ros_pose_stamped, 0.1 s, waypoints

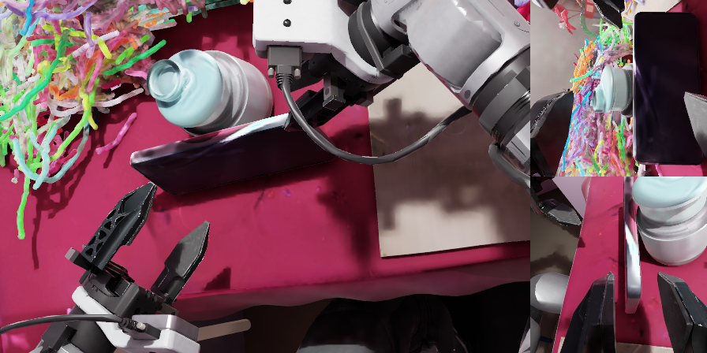R 257 49 94, -26 84 -47, 93 9 -36, 29. L 175 159 110, 78 -56 -27, -35 -4 -94, 79. Camera 128 -212 721, 10 42 -90, -7 -90 -43
right_pose: {position: {x: 0.2575, y: 0.0494, z: 0.0937}, orientation: {x: -0.641, y: -0.572, z: -0.212, w: 0.467}}
right_gripper: {position: 0.0289}
left_pose: {position: {x: 0.1753, y: 0.1587, z: 0.1099}, orientation: {x: -0.445, y: 0.661, z: -0.566, w: 0.210}}
left_gripper: {position: 0.0794}

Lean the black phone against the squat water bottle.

finished: true
